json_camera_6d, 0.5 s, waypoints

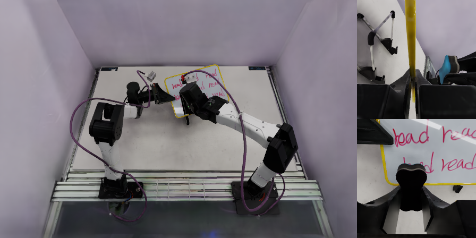R 45 -64 904, -23 -32 92, 95 -29 14, 30. L -30 -106 980, 96 -25 14, 13 -6 -99, 5. Camera 952, -2 -51 -86
{"right": {"position": [0.045, -0.064, 0.904], "rotation": [-0.223, -0.903, -0.367, 0.946, -0.291, 0.140], "gripper": 0.030}, "left": {"position": [-0.030, -0.106, 0.980], "rotation": [-0.256, -0.966, 0.027, 0.129, -0.062, -0.990], "gripper": 0.005}}

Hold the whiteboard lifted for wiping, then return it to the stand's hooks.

{"right": {"position": [0.041, -0.072, 0.898], "rotation": [-0.204, -0.894, -0.399, 0.950, -0.280, 0.140], "gripper": 0.023}, "left": {"position": [-0.029, -0.112, 0.956], "rotation": [-0.259, -0.966, -0.021, 0.115, -0.010, -0.993], "gripper": 0.000}}
